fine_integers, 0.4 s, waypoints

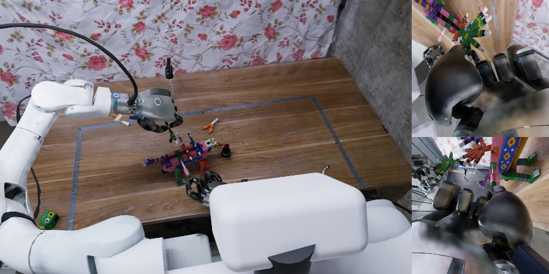R 391 83 111, 77 58 -27, 35 -74 -58, 0, tips 7 -168 230, 6 -172 232, 9 -149 145, 31 -152 139, 49 -153 126. L 467 132 305, 24 -17 -96, 29 -93 24, 4, tips -28 164 220, -28 177 218, -17 158 128, 3 162 122, 21 171 111. Camera -174 120 1060, 61 -9 -78, -15 -99 0
39075,8310,11051,-20537,-42,-12421,0,676,-16769,23033,617,-17199,23224,909,-14944,14484,3066,-15226,13857,4941,-15283,12613,46719,13155,30507,28782,4727,3123,449,-2783,16350,22013,-2776,17738,21795,-1696,15846,12774,316,16220,12191,2060,17113,11087

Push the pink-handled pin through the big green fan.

39081,8212,10964,-20559,-92,-12458,0,676,-16767,23034,617,-17197,23224,910,-14944,14484,3065,-15226,13857,4941,-15283,12613,46442,12887,25229,28776,4620,2971,0,-2801,16300,22043,-2778,17751,21802,-1696,15846,12774,322,16212,12201,2059,17114,11087
